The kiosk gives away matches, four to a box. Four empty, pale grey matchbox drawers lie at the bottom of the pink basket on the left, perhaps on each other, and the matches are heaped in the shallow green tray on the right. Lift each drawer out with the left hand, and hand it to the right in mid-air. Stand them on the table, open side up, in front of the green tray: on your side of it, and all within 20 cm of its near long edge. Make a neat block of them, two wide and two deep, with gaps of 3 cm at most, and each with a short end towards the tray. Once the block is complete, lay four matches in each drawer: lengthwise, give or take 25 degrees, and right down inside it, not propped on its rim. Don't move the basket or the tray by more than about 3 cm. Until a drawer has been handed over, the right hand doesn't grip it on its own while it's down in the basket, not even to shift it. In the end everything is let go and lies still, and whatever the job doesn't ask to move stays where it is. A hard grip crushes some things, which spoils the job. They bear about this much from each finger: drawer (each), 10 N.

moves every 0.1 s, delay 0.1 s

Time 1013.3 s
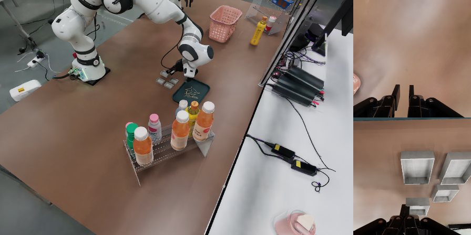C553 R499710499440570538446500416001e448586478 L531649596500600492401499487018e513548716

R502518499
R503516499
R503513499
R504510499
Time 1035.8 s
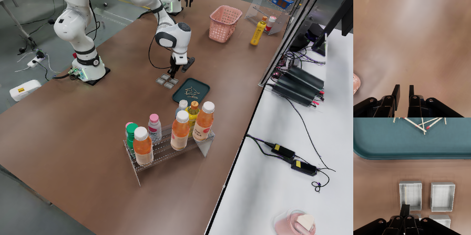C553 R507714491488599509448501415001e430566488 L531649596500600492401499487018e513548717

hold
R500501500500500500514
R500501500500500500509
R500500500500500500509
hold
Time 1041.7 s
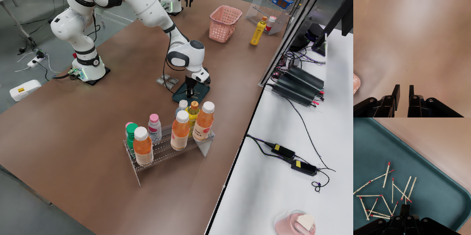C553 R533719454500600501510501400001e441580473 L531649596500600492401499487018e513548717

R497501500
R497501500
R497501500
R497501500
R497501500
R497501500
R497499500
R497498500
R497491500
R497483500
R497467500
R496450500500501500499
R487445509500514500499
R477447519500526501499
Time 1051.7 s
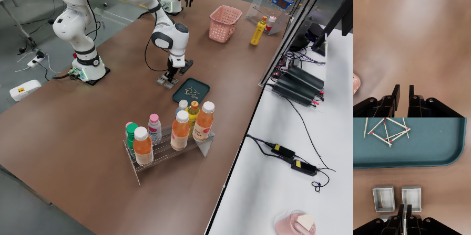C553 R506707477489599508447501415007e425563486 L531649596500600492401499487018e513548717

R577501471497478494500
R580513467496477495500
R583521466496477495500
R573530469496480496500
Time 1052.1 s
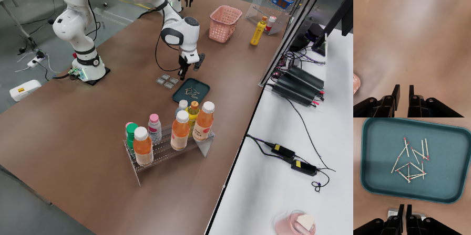C553 R525700471497600504464503407007e429566484 L531649596500600492401499487018e513548717

R562535473497483498500
R542539480497488499500
R528539485498492500500
R517535489498495500500
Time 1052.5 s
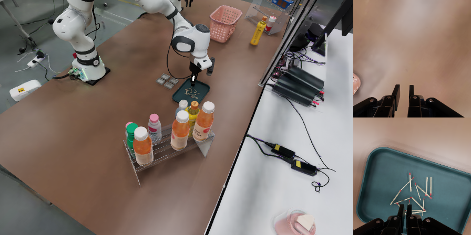C553 R539707466500600502477502403007e439575481 L531649596500600492401499487018e513548717

R513529490499496500500
R512524490498496499500
R512520490498496499500
R512519490498496499500
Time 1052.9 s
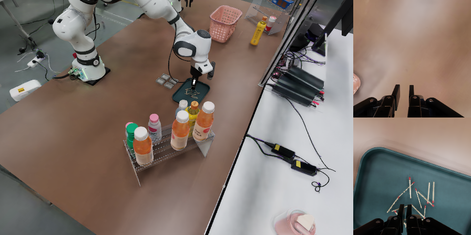C553 R540712466499600502478502403007e443579480 L531649596500600492401499487018e513548717

R511519491499496499500
R511519491499496499500
R511520491499496499500
R511519491498497499500
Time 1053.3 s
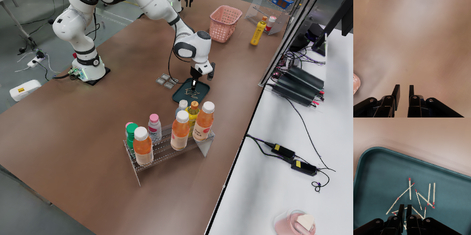C553 R540713466499600502478502402007e443580480 L531649596500600492401499487018e513548717

R511518491498497499500
R511517491498497499500
R510517491498497499500
R510517491498497499500
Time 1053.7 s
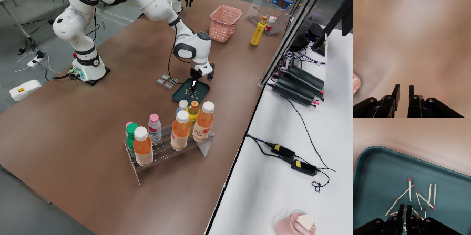C553 R540715466499600502478502402007e444580480 L531649596500600492401499487018e513548717

R510517491498497499500
R510517491498497499500
R510517491498497498500
R510516491498497498500
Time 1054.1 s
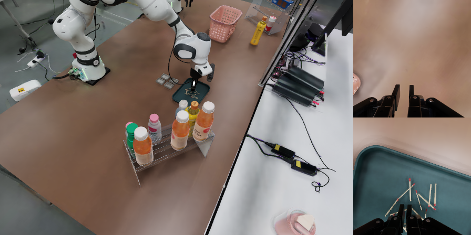C553 R540715465499600502479501402007e444581480 L531649596500600492401499487018e513548717

R509515492
R507512493
R507509494
R506508495
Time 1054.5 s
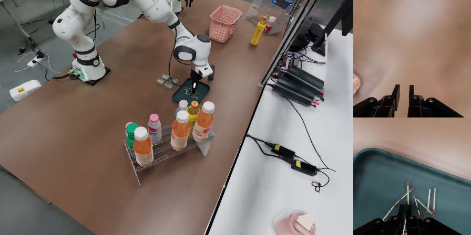C553 R541718464500600500480500402007e445582480 L531649596500600492401499487018e513548717

R504506498
R502503500
R500502502
R499502502
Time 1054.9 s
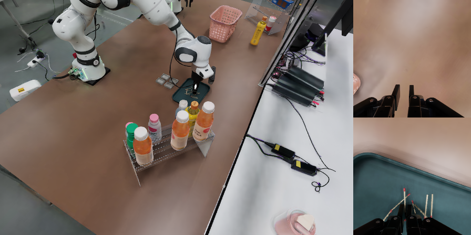C553 R543719463500600500480500402007e446584479 L531649596500600492401499487018e513548717

R499502502
R499502502
R499502502
R499502502
R499502502
R499502501501500501493
R499502501501500501493
R499501501501500501493
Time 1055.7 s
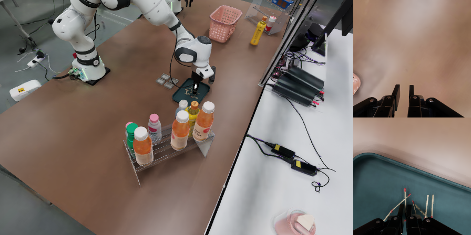C553 R543719463501600500481500402004e446584478 L531649596500600492401499487018e513548717

R498501498
R498501498
R498501498
R498501498
R498501498
R498501498
R498501498
R498500498
R498498498
R498491498
R498483498
R495467499
R493451501
R475447509
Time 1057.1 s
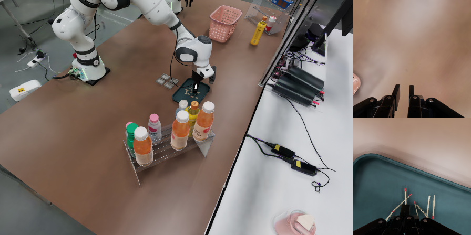C553 R544718463500600501481501402001e445583478 L531649596500600492401499487018e513548717

R457448518
R442459523
R432471526
R438478522
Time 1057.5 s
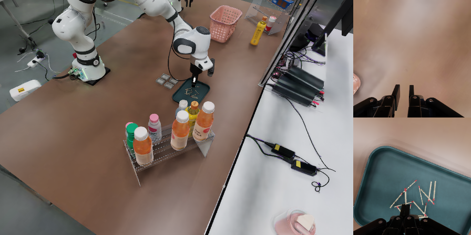C553 R538708468500600501483501401001e440576480 L531649596500600492401499487018e513548717

R447482518499503499499
R462484511499504499499
R474484506499505499499
R483484503499505499499
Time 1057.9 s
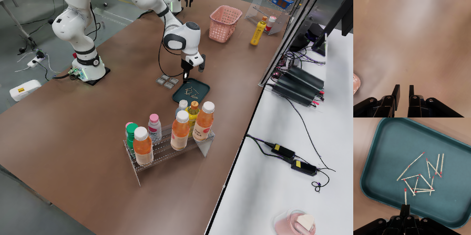C553 R526707473499600501485501401001e433569482 L531649596500600492401499487018e513548717

R488485502499505499499
R490485501499504498499
R490485501499504498499
R491485501500503499499
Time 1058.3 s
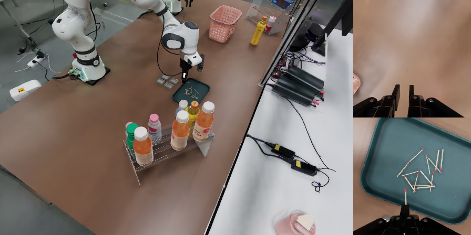C553 R525707473499600501484501401001e432567483 L531649596500600492401499487018e513548717

R493487501
R496490500
R498495500
hold
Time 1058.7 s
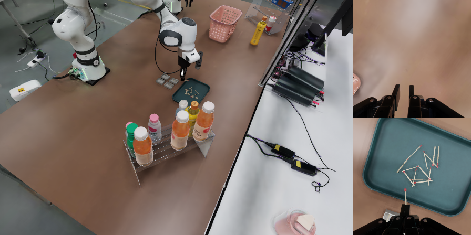C553 R523703473500600500481500402001e428565484 L531649596500600492401499487018e513548717

R501503500
R502504500
R502503500
R502503500
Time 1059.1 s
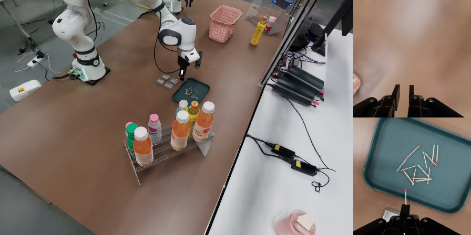C553 R522702473500600501481501402001e428564484 L531649596500600492401499487018e513548717

R502503500
R503503500
R503503500
R503503500
R504503500
R504502500
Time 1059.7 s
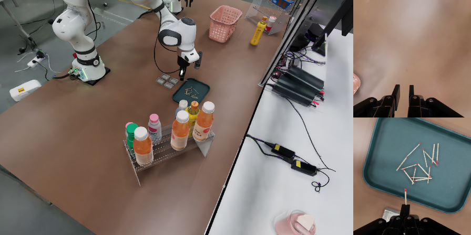C553 R522703474500600501481501402001e428564484 L531649596500600492401499487018e513548717

R504501500
R503500500
hold
hold
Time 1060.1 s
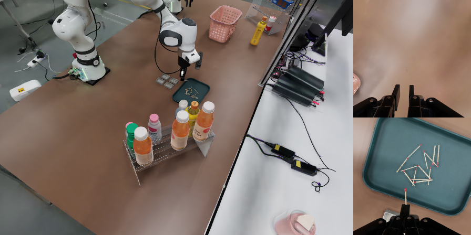C553 R523703473500600501481501402001e429565484 L531649596500600492401499487018e513548717

hold
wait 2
R486500511500505501499
R473500522501510502499
R456501536501517504499
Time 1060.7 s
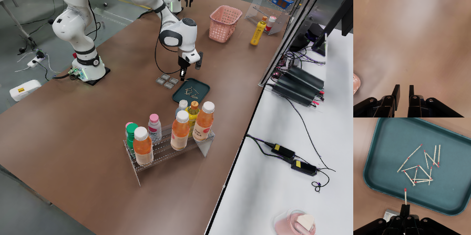C553 R522704475499600502480501402001e428565485 L531649596500600492401499487018e513548717

R442499545501521505499
R432494549501524506499
R428490549501524505499
R434493540500522504499
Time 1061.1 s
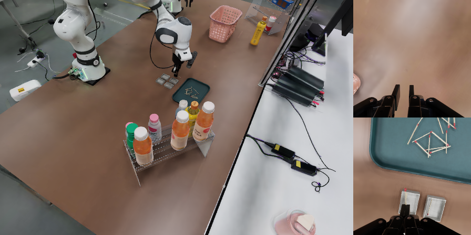C553 R510707489493600506462502407001e426563488 L531649596500600492401499487018e513548717

R441498532499519504499
R459507517498514502499
R474514507498509500499
R486515500498506498499
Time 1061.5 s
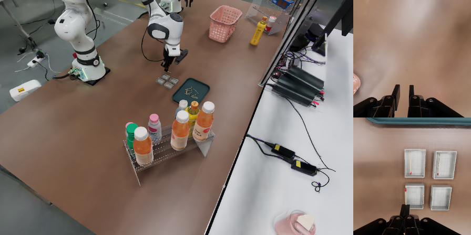C553 R496708499488599508449500414001e420559492 L531649596500600492401499487018e513548717

R492514498499505497499
R495513498499504498499
R496511498499504498499
R497509498499504498499
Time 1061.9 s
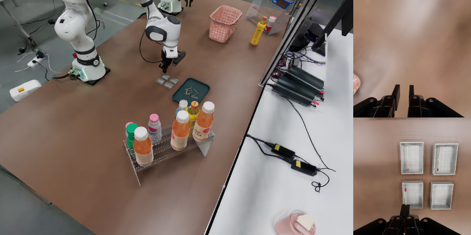C553 R494712500488599508447500415001e421560492 L531649596500600492401499487018e513548717

R497508498498504498499
R497506497498504498499
R497504497498503498499
R498503497498503498499
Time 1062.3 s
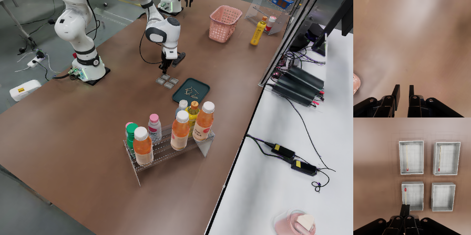C553 R494713500488599508447500415001e423560492 L531649596500600492401499487018e513548717

R498502497498503498499
R498502497498503498499
R498502497498503498499
R497502497
R496501498
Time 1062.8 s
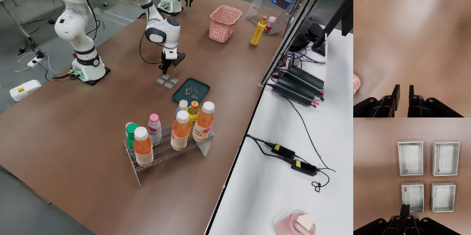C553 R494714500489599508445501417001e423560492 L531649596500600492401499487018e513548717

R497500498
R498499498
R499498499
R500498499
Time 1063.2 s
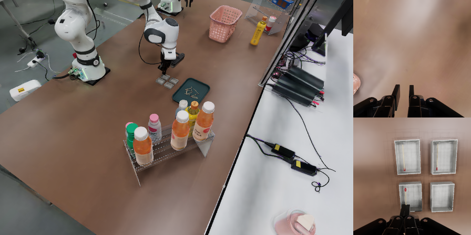C553 R493715499490599507444500417001e423560492 L531649596500600492401499487018e513548717

R500497499
R500497499
R500497500
R500497500
R500497500
R500497500
R500498500
hold
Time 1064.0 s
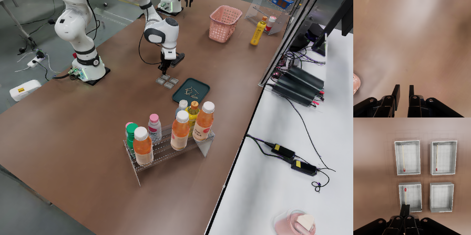C553 R494714499490599506444500417001e423560492 L531649596500600492401499487018e513548717

hold
hold
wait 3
R498500500500500500515
R499500500500500500515
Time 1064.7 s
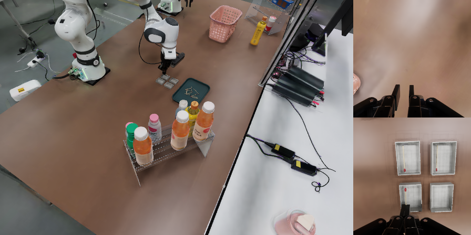C553 R494714499490599506444500417001e422560492 L531649596500600492401499487018e513548717

R499499500500500500515
hold
hold
hold
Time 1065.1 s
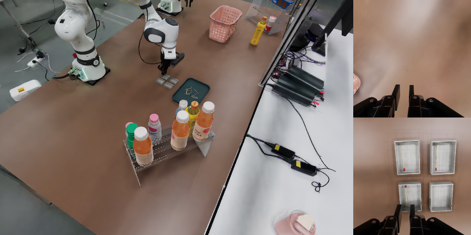C553 R493714499490599506444500417016e422560492 L531649596500600492401499487018e513548717

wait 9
R503484498
R506467496500501500500
R526466484499506499500
R546471473498510498500
R562485463498514497500
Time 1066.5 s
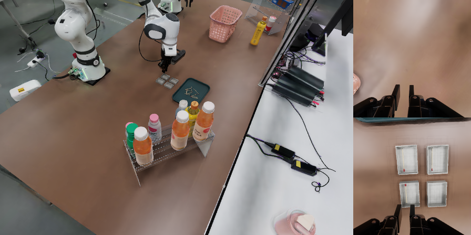C553 R496707497491599506442499418016e419558492 L531649596500600492401499487018e513548717

R570499458498515498500
R574510456498515499500
R577519456498515500500
R579523457498515500500
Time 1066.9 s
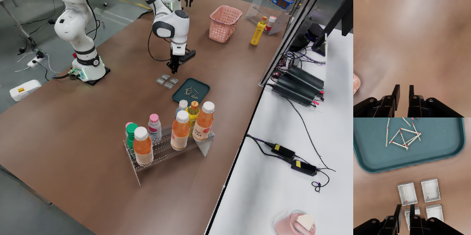C553 R512700485496600504431500428016e422560490 L531649596500600492401499487018e513548717

R580524458498515499500
R578523459498515499500
R576522459498514499500
R562528466498511499500
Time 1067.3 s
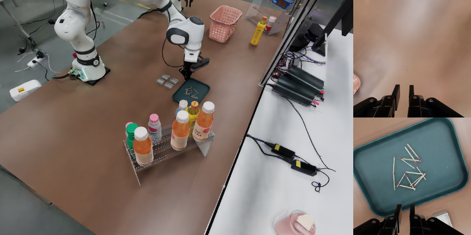C553 R532701473499600501420500440016e434569487 L531649596500600492401499487018e513548717

R550534473499508500500
R533540484500505500500
R521542491500503501500
R514537494
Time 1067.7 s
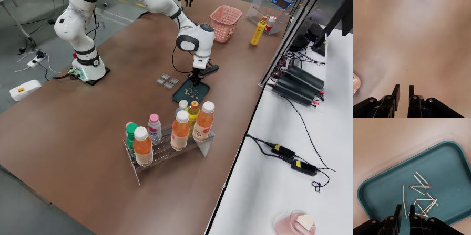C553 R544706466501600500415500447016e442578485 L531649596500600492401499487018e513548717

R512531495
R512525495
R512523496
R511522496
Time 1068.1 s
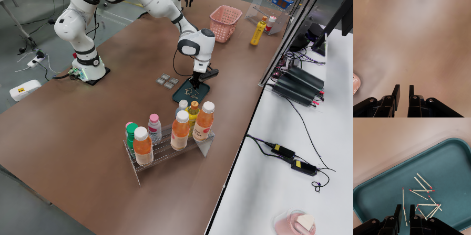C553 R544711466499600500415499447016e445581484 L531649596500600492401499487018e513548717

R511523496
R510523496
R510523496
R511522496
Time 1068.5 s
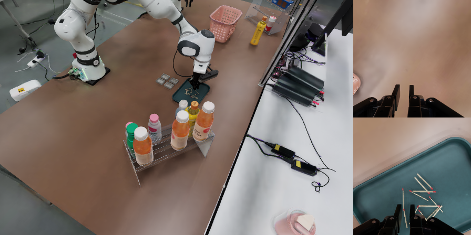C553 R544713466499600500415499447016e446582484 L531649596500600492401499487018e513548717

R511521496
R511520496
R510520496
R510520496
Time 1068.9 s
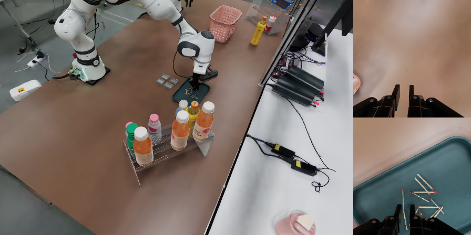C553 R544714466499600500415499447016e446583484 L531649596500600492401499487018e513548717

R510520496
R510520496
R510520496
R510520496
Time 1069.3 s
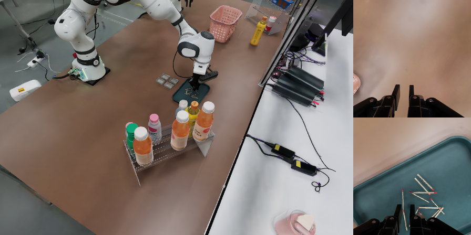C553 R544715466499600500415499447016e447583484 L531649596500600492401499487018e513548717

R508518496
R505515497
R503509498
R501502499
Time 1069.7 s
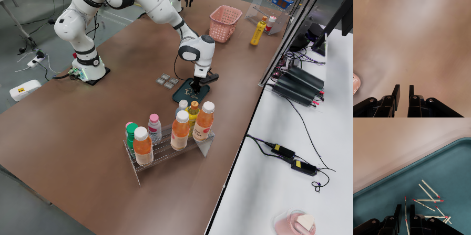C553 R547719465500600499415500448016e449586484 L531649596500600492401499487018e513548717

R498502500
R497502501
R496502501
R496502501501500501484
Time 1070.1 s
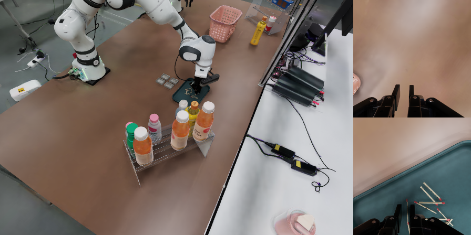C553 R547719464501600499415500448016e449587483 L531649596500600492401499487018e513548717

R496502501501500501484
R496502501501500501485
R496502501
R496501501
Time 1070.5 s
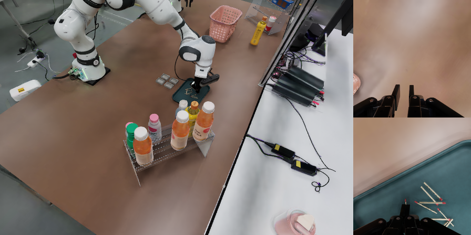C553 R548719464501600500415501448001e449587483 L531649596500600492401499487018e513548717

R496501501
R496501501
R496501501
R496501501
R496501501
R496500501
R496498501
R496489501
R496479501
R489461504500496501499
R483443507500492500499
R466443514500483499499
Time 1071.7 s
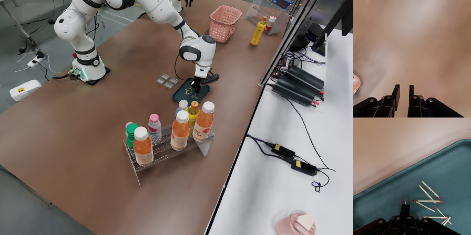C553 R547717465500600500415500447001e448585483 L531649596500600492401499487018e513548717

R447450520500475499499
R440464521500475500499
R442475519500478499499
R459481512500485498499
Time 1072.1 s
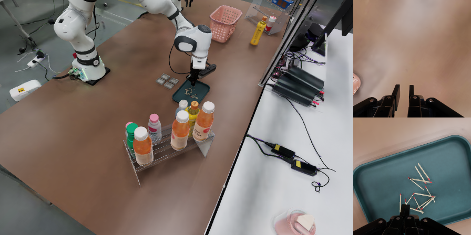C553 R537708470498600501427499432001e441576484 L531649596500600492401499487018e513548717

R475484506499490498499
R487485501499494497499
R494485500499496497499
R496485499499496497499
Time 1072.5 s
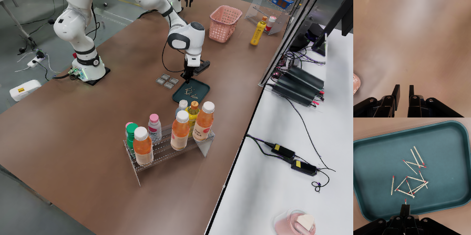C553 R530707472498600501432499427001e436571485 L531649596500600492401499487018e513548717

R496484499499497497499
R496485500500497498499
R496488500
R497493500
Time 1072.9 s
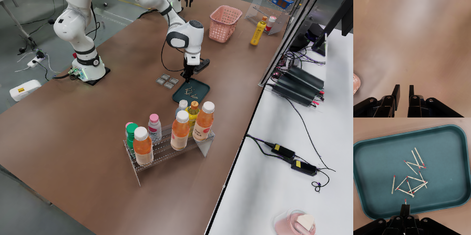C553 R530704472500600500434500425001e434569485 L531649596500600492401499487018e513548717

R498498500
R500502501
R501504501
R503503501
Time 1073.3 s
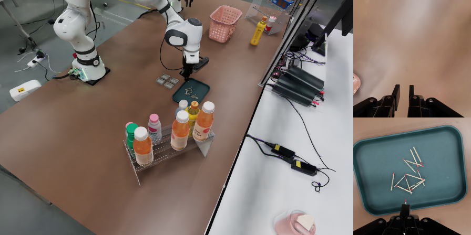C553 R529702472500600500435500424001e432568485 L531649596500600492401499487018e513548717

R503503500
R503503500
R503503500
R503503500
R503503500
R503503500
R503502500
R503502500
R503501500
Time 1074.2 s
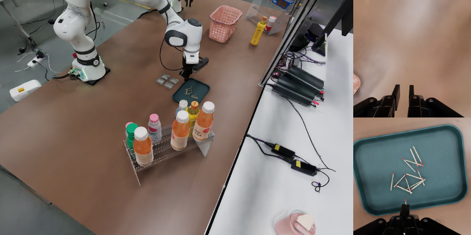C553 R528703472500600500435500424001e432568485 L531649596500600492401499487018e513548717

R504500500
R503499501
R502499501
hold
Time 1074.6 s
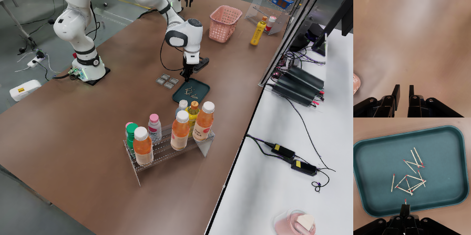C553 R529703472500600500435500424001e433568485 L531649596500600492401499487018e513548717

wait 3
R482501506501499501499
R465501511501497502499
R443502518502495503499
R425499523502494503499
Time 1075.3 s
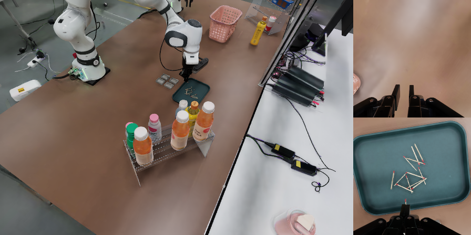C553 R527705474498600501436500423001e432568486 L531649596500600492401499487018e513548717

R414493525503493503499
R409489525503492502499
R415491521502493501499
R422495517502494501499
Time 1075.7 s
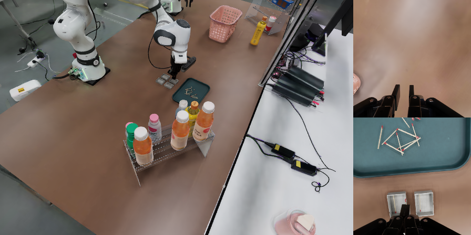C553 R507708482492600505442499419001e425562487 L531649596500600492401499487018e513548717

R443504510501496500499
R463512505
R479514501
R487513499
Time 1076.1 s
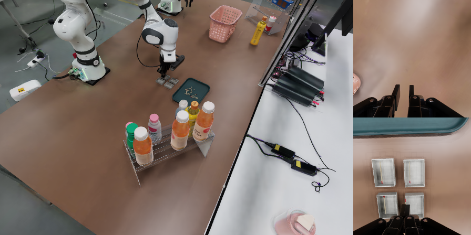C553 R492710486490599506446500416001e418558489 L531649596500600492401499487018e513548717

R492511499
R494511499
R494509498
R494507498
